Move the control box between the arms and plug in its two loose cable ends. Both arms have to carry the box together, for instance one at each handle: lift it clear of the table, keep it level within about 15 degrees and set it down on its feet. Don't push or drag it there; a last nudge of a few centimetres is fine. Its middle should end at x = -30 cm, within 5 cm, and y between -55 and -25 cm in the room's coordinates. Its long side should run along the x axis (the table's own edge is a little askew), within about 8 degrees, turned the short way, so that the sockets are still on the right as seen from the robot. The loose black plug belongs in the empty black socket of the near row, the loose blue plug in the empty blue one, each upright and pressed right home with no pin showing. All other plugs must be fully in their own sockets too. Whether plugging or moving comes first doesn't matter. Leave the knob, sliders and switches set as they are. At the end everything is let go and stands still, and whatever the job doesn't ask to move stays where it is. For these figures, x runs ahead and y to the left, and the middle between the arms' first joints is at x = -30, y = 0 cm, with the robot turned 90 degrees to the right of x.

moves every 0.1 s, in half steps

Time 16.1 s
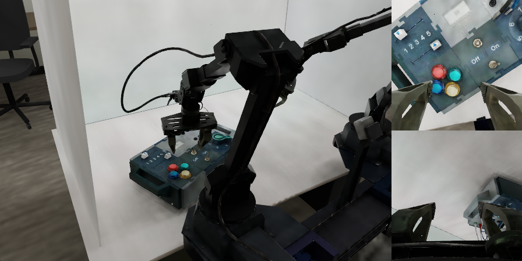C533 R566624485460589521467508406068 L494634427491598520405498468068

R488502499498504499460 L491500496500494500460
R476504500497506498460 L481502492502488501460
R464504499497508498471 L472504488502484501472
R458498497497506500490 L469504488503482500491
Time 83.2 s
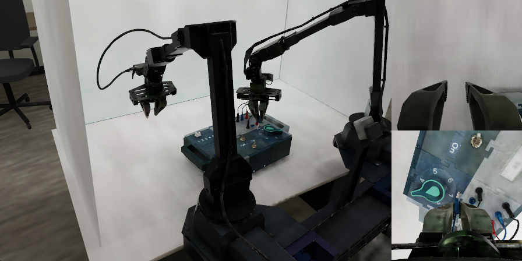C533 R560641487516599498414515549006 L464631471483594529417502444024

R482480512517520473495
R483484517517522473495
R482486519517522473495
R481486521516520474495
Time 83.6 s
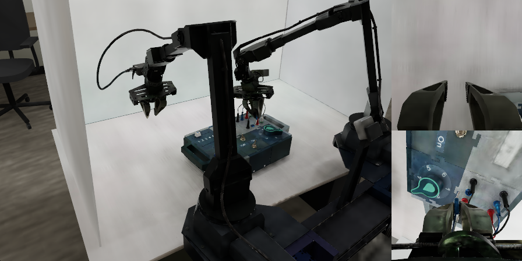C533 R558639490533594503425525562006 L464631471483594529417502444024

R484488513513512482495
R486490510511512481495
R483490510515518479495
R486496510513514485495
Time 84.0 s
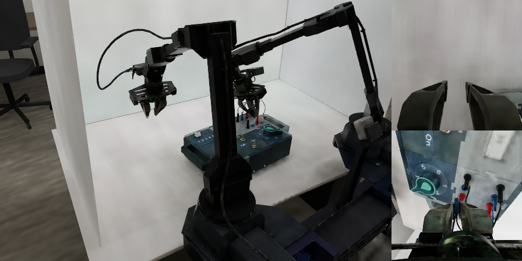C533 R556639492546589505435530570006 L464631471483594529417502444024

R490504507507506493495
R490506510
R493502507
R493498507
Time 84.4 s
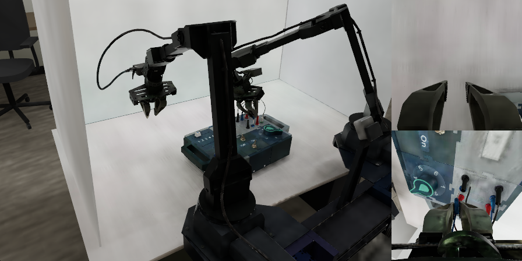C533 R556640492548588505437531571006 L464631471483594529417502444024

R493496507
R494496505
R494496508
R495498507
R494496505
R495496507
R495496507
R495496507
R495496507
R494496505
R495498507
R495496507
R495496507
R495496507
R495498504
R494496505
R497498505
R495496507
R495496507
R495498507
R495496507
R494496505
R495496507
R494496505
R497498505
R497498505
R495496507
R495496507
R495498504
R497502505
R501510506501502498495
R501512506
R503512507
R501510506
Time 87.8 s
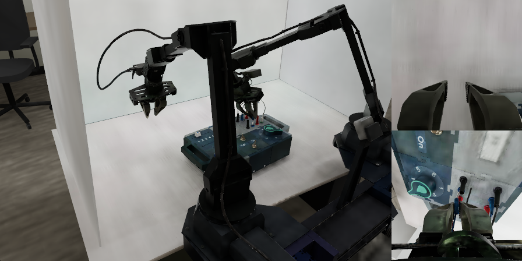C533 R556641492548587505437531571006 L464631471483594529417502444024

R501510506
R501506506
R504506505
R501504506
R503506507
R502504504
R503506507
R503504507
R503506507
R501502506
R502502504
R501502506
R501504506
R503504507
R503508507500500500495
R505510503
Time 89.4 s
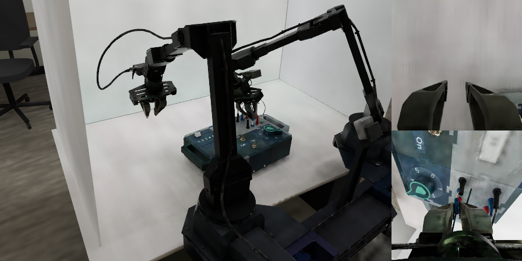C533 R555642492548588505437530571006 L464631471483594529417502444024

R505516503
R503518502
R504524505
R504530505
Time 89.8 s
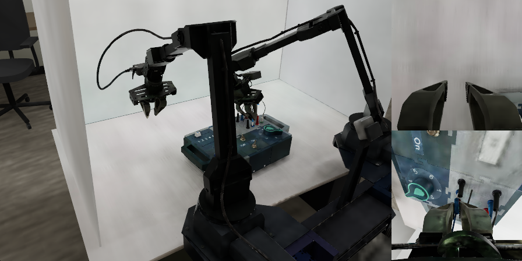C533 R555643492548588506436530571006 L464631471483594529417502444024

R504532505
R503534502
R502534504
R504538501498510499495
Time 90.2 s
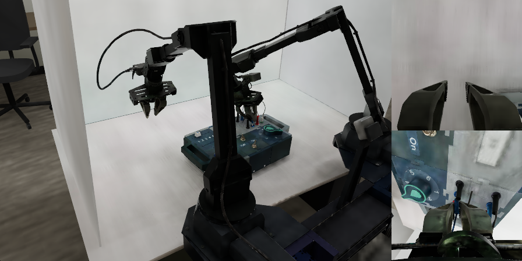C533 R555645493548588506436530571006 L464631471483594529417502444024

R506540499498518499495
R503538500498520499495
R503536502497500498495
R503536502497480498495
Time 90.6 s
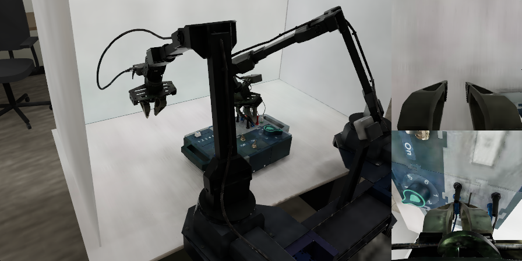C533 R556646492548588505439529574006 L464631471483594529417502444024

R502532504497480498495
R502528504498488499495
R503528500
R504528501
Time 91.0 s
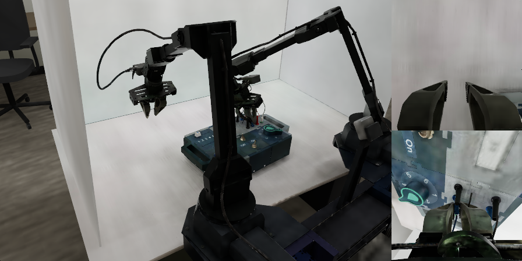C533 R555647493548588508435529570006 L464631471483594529417502444024

R503526502
R502526501
R503526502
R502526501
R503526502
R503526500
R503526502
R503526502
R503526502
R502526501
R503526502
R503526500
R503526500
R503526500
R503526502
R502526501
R502526501
R502526501
R502526501
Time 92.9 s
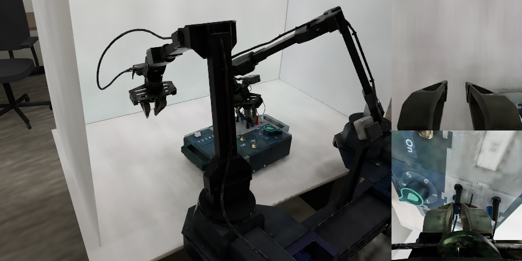C533 R555647493548588508435529570006 L464631471483594529417502444024

R504528501
R504526501
R504526501
R502526501
R503526502
R502526501
R504526501
R503526500
R503526502
R503526502
R503526502
R502524501
R503526502
R503526502
R503526502
R504516501496498499514
R504506501497500498508
R503506502498500499505
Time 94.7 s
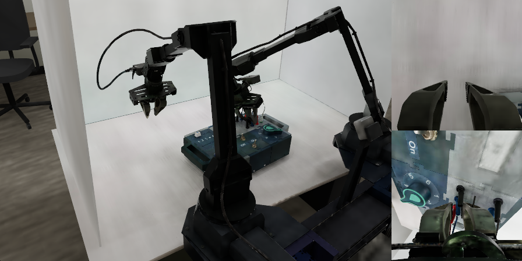C533 R555647492548588507435530569012 L464631471483594529417502444024

R504508505
R496490502
R488468504
R485442497
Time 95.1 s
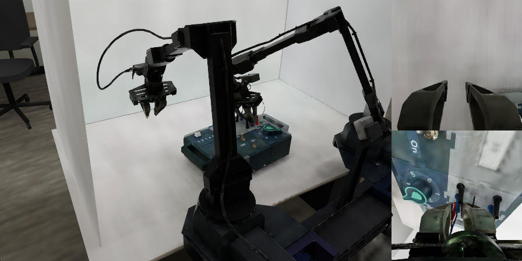C533 R555645492549587507435531569012 L464631471483594529417502444024

R488422489
R502410484
R512402479
R523408467
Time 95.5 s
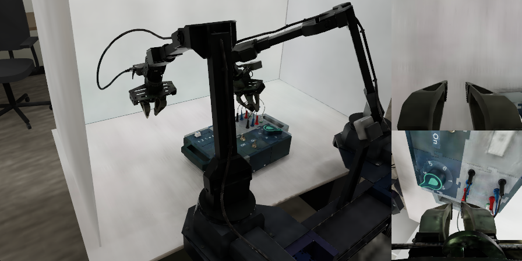C533 R556632490549587506436531570012 L464631471483594529417502444024

R534416458
R533434460
R528446468
R515466479
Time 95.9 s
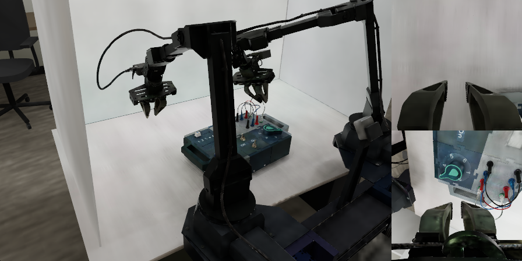C533 R561621485549587507435531569012 L464631471483594529417502444024

R508480486
R504492491
R500492490
R500492490
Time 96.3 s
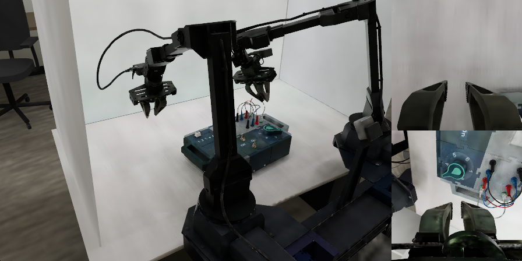C533 R562621485549587507435531569012 L464631471483594529417502444024

R500494493
R500492493
R500494493
R499492492
R499492492
R499492492
R500492493
R500492493
R500492493
R499492492
R499492492
R499494494
R500496493
R501494496
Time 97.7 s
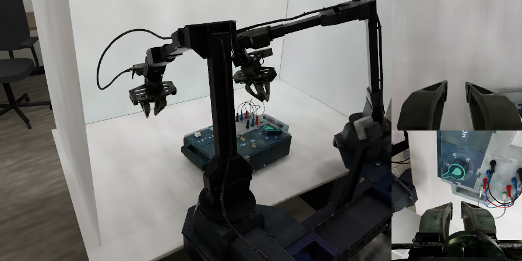C533 R562620485549587507435531569012 L464631471483594529417502444024

R501494496
R501494496
R501496496
R501496496
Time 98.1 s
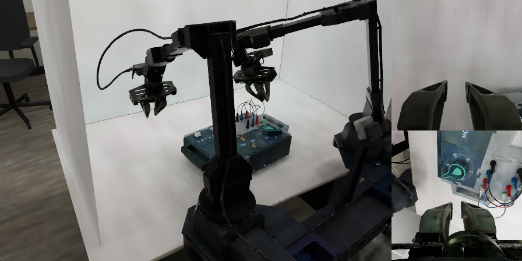C533 R562620484548587507435531569012 L464631471483594529417502444024

R500496497
R501496496
R500496497
hold
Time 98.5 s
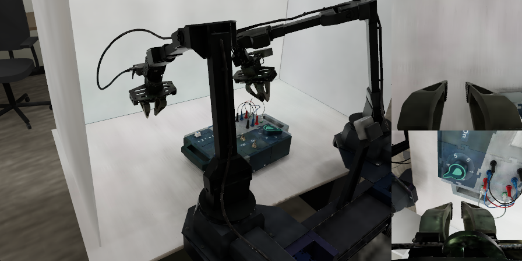C533 R562620484549587507435531569012 L464631471483594529417502444024

R500496497
hold
R500496497
hold
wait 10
done
